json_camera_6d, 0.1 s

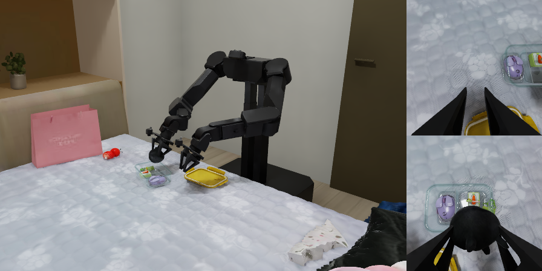R -228 91 1825, -45 89 6, -49 -30 81, 68. L -87 145 1645, -52 86 0, -48 -29 82, 33. Camera 818, 0 -94 -34
{"right": {"position": [-0.228, 0.091, 1.825], "rotation": [-0.746, -0.334, -0.577, -0.495, -0.302, 0.815], "gripper": 0.068}, "left": {"position": [-0.087, 0.145, 1.645], "rotation": [-0.706, -0.425, -0.566, -0.484, -0.294, 0.824], "gripper": 0.033}}

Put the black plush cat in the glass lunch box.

{"right": {"position": [-0.238, 0.114, 1.822], "rotation": [-0.758, -0.311, -0.574, -0.498, -0.293, 0.816], "gripper": 0.063}, "left": {"position": [-0.086, 0.147, 1.643], "rotation": [-0.705, -0.421, -0.571, -0.491, -0.291, 0.821], "gripper": 0.032}}
